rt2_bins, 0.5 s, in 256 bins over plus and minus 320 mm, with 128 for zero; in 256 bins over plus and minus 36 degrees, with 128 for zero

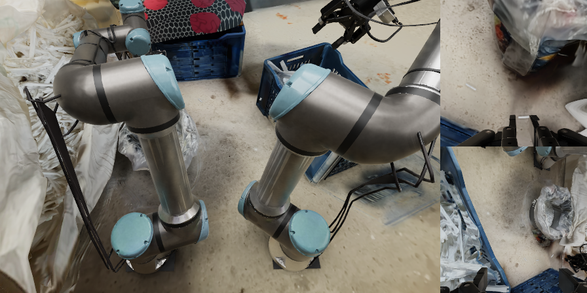R 490 -302 457, 0 58 -82, 0 82 58, 88. L 657 297 154, 0 5 -100, -54 84 4, 20. Camera -172 16 934, 53 -2 -85, -2 -100 1

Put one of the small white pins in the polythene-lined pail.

0 128 128 128 128 128 128 1 130 79 99 122 129 144 194
